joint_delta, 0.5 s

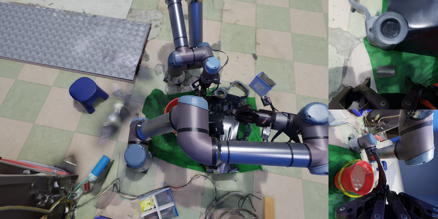R joints 107 -54 44 -10 -75 -73, 352 -6 402, -94 -1 -34, -34 19 92, 4. L joints 31 -129 151 -113 -90 106, 218 225 84, 0 -1 -100, 29 -96 1, 88. Camera 171 -354 1132, -13 33 -94, 93 35 0

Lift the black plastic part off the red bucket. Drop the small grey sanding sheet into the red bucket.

R388377616308533560496 L505630586291503490500
